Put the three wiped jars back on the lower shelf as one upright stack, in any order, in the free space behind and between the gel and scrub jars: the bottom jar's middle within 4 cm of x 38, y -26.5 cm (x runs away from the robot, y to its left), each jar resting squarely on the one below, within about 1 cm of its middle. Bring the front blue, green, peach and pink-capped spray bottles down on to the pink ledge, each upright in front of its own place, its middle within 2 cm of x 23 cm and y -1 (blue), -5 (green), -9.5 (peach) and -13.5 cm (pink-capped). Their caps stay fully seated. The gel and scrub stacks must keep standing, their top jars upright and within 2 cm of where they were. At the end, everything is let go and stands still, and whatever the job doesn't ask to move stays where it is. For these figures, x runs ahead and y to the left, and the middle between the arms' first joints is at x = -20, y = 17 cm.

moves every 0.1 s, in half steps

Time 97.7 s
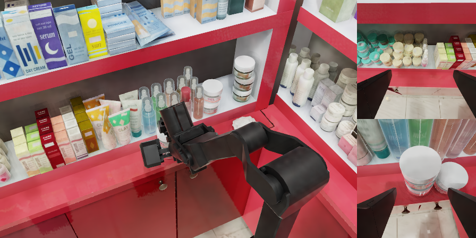C547 R495673389479570568595499531070 L394616335466566567590503543086

R549520513501474497500
R560528528501466497500
R562528532501468497500
R551522528500470500500
R535514520500480500500
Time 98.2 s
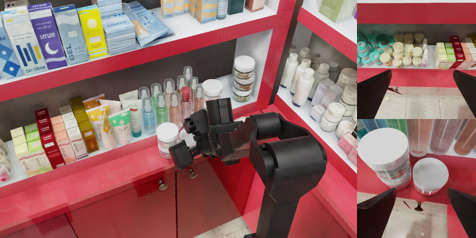C547 R509678395462570561584499554070 L394616335466566567590503543086

R522508515500488500500
R507506506
R503502501
hold
hold
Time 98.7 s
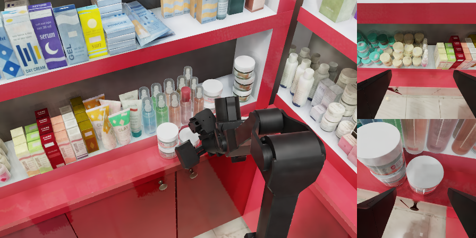C547 R510679396460570559582499557070 L394616335466566567590503543086

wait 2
R498508510
R496516515
R492518526
R490520531
R490514533
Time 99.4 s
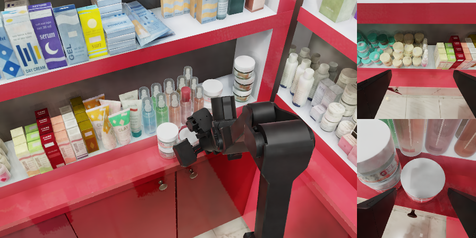C547 R509683401460570559582499557070 L394616335466566567590503543086

R491506528
R493500523
R493500518
R497500512500500500478
R500502504500500500478
